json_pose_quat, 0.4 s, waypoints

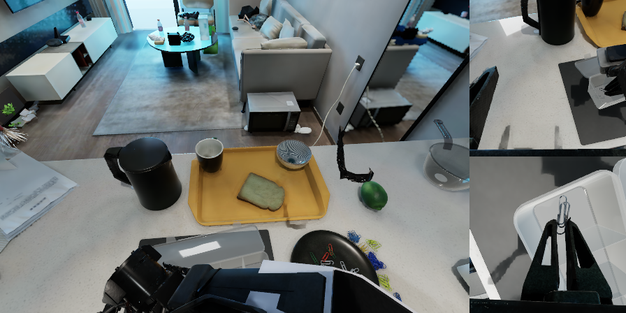R 236 182 65, 15 40 -90, 97 -23 6, 7. L 148 322 285, 96 -8 -26, -10 -99 -8, 101. Camera 170 37 573, 68 -1 -74, 0 -100 0
{"right": {"position": [0.236, 0.182, 0.065], "rotation": [0.111, -0.762, -0.610, -0.190], "gripper": 0.007}, "left": {"position": [0.148, 0.322, 0.285], "rotation": [0.000, -0.793, 0.062, -0.607], "gripper": 0.101}}

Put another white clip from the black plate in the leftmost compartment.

{"right": {"position": [0.240, 0.182, 0.061], "rotation": [0.112, -0.759, -0.611, -0.196], "gripper": 0.022}, "left": {"position": [0.148, 0.322, 0.281], "rotation": [-0.001, -0.792, 0.063, -0.607]}}
